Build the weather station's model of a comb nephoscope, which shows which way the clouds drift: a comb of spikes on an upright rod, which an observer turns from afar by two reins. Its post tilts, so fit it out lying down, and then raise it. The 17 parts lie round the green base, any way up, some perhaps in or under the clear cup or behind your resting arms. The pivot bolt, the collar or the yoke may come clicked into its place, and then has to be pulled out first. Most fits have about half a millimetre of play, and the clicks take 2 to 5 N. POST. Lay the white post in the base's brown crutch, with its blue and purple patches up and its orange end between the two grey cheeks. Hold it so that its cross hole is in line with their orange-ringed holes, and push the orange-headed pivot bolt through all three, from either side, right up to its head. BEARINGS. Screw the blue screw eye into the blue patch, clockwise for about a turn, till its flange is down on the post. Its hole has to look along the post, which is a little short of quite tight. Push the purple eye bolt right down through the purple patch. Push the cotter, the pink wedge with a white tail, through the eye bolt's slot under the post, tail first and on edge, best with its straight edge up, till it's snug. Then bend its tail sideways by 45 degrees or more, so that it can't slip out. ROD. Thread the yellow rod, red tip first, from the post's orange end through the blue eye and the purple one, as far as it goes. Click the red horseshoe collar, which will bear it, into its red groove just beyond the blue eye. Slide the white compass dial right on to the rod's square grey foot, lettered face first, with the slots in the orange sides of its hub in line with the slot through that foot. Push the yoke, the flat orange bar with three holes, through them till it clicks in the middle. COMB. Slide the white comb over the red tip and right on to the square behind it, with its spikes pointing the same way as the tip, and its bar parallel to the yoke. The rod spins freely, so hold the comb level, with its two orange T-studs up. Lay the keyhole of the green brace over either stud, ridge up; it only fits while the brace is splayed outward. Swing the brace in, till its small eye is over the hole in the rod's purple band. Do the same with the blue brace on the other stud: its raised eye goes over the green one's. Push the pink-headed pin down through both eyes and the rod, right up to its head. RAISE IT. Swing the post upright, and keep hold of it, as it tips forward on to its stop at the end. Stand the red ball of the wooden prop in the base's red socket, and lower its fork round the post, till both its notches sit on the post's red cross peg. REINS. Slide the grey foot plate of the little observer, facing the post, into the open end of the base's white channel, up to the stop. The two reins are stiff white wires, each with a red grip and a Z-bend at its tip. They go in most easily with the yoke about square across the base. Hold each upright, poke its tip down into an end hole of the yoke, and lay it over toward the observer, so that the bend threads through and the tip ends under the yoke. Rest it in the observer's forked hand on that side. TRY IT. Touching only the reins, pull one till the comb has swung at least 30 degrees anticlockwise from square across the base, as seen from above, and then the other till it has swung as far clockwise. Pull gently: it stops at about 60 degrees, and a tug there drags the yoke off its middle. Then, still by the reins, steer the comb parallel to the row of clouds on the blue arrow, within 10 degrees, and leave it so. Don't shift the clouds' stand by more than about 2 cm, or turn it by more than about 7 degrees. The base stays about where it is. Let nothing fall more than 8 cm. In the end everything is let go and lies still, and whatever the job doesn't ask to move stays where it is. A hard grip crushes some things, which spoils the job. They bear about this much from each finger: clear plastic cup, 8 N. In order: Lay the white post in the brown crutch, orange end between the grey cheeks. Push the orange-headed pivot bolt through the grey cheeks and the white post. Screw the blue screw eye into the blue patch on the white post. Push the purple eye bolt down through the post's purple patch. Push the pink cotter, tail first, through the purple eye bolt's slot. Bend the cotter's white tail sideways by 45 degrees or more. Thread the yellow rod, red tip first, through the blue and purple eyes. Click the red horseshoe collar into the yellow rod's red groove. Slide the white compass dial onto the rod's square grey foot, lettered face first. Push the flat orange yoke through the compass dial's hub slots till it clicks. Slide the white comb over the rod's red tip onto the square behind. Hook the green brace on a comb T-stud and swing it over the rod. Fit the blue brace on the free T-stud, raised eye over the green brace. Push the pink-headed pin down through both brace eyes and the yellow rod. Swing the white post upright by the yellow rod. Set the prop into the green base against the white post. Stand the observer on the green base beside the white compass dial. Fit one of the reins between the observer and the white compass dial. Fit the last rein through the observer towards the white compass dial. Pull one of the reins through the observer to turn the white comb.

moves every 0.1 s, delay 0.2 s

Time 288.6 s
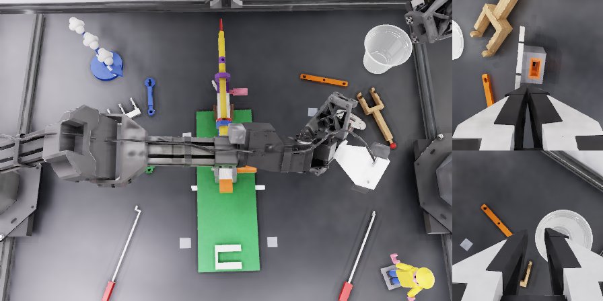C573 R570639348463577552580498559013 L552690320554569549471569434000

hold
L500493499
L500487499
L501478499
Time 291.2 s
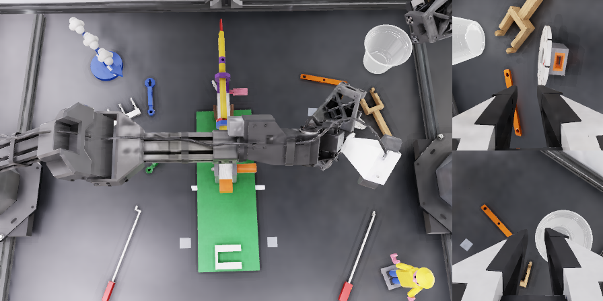C573 R570638348463577552580498559013 L552680320553569548470569434017

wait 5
L497504501501503500500
L493507502501505500500
L493508502500505500500
L493508503500504500500
L492509503500504501500
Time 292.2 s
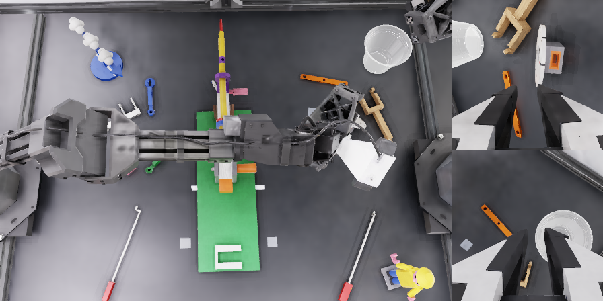C573 R570638348463577552580498559013 L551680320556569547467570436017

L493510502500504501500
L493510503500504501500
L493510502500504501500
L494507502
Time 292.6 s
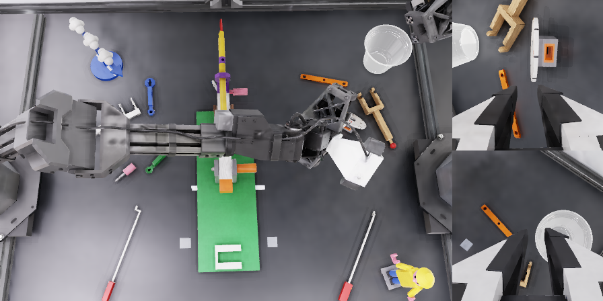C573 R570638348463577552580498559013 L549682321558569543464570438017

L496506501
L498505501
L498505501
L498504501
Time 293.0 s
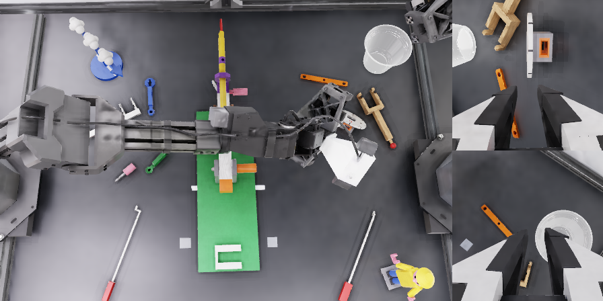C573 R570638348463577552580498559013 L548683321559569542463570439017

L498504501
L499504501
L500502501
L499502501
L500502500
L500502500
L500502500
L500502499
L500502500
L500502500
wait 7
L505509504
L511516508
L512521510
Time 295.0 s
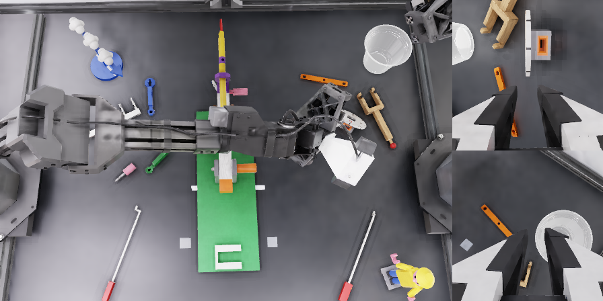C573 R570638348463577552580498559013 L548684321559569542462569439017

L511521512
L510516510
L508513508
L506509505
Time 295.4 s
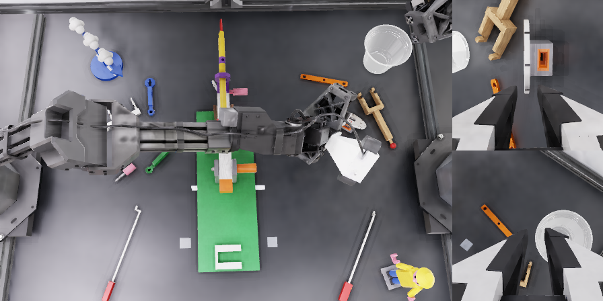C573 R570638348463577552580498559013 L552689324559569542462570439017

L504506503
L501505502
L501504501
L500503501
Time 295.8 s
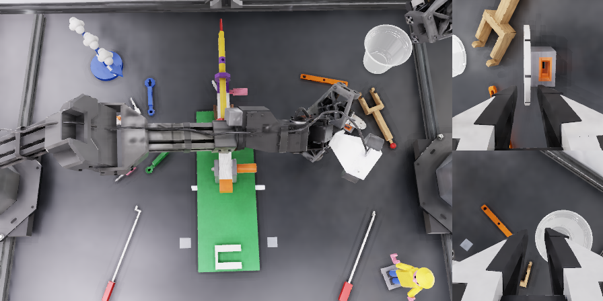C573 R570638348463577552580498559013 L554692326559569542462569439017

L499503501
L500503501500501500482
L500503501500501500482
L499503502500500500494
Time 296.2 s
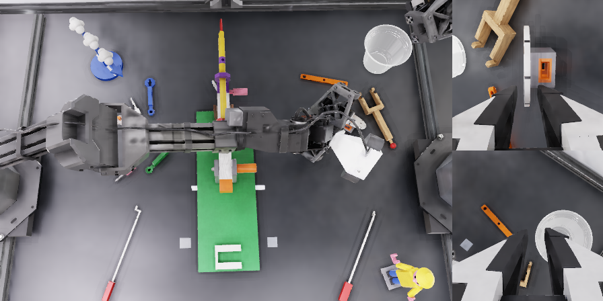C573 R570638348463577552580498559013 L554692326559569542462570439012

L499503501
L498503500
L499503500
L499496500
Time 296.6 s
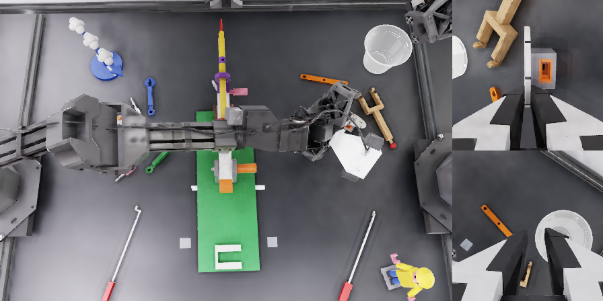C573 R570638348463577552580498559013 L554692326560569542462570439004

L499489500
L499480500
L499472500
L501465500
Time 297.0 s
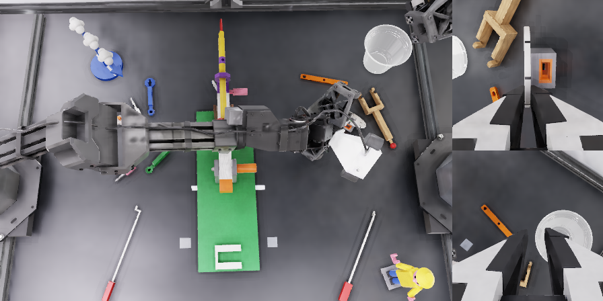C573 R570638348463577552580498559013 L554692326559569542461570440004

L504461500
L505463500501500496497
L505468500501500496497
L505473500501500496497
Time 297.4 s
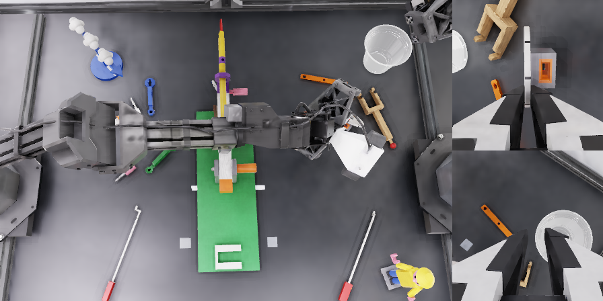C573 R570638348463577553580498559013 L553689326556572541459568439004

L505476500500501496497
L505477499500501495497
L505477499501501495497
L504481501501500496497
